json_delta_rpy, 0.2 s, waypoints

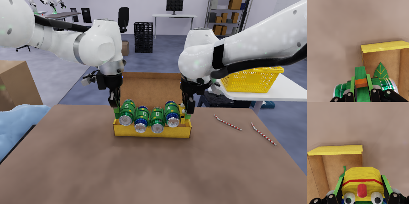R 502 -132 151, -1 0 -100, -100 -2 1, 75. L 490 166 173, 0 -2 -100, 100 4 0, 24. Camera -113 2 595, 84 1 -54, 2 -100 1

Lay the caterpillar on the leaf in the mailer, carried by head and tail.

{"right": {"position": {"x": 21.6, "y": -2.8, "z": 6.9}, "rotation": {"roll": -0.6, "pitch": -0.5, "yaw": -0.4}, "grip": 0.40}, "left": {"position": {"x": 27.4, "y": 4.6, "z": 8.3}, "rotation": {"roll": 0.5, "pitch": -0.1, "yaw": -1.0}, "grip": 0.00}}
